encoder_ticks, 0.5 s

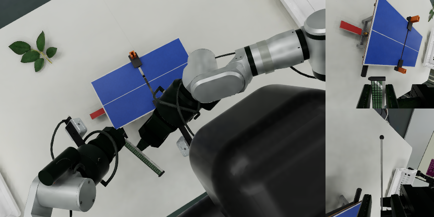R joints -57 -40 69 -95 91 -34 -64, 246 75 163, -14 77 -63, -24 59 77, 26. L joints -19 53 -30 -112 64 46 45, 292 129 153, 23 -59 -77, 15 -76 63, 20. Camera 156 80 1167, 13 -9 -99, -56 -83 0
1402,1595,2829,962,3078,1656,1322,26,1828,2653,1710,771,2781,2575,2554,20

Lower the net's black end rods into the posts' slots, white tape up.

1398,1624,2840,987,3091,1660,1333,26,1828,2653,1710,771,2781,2575,2554,0
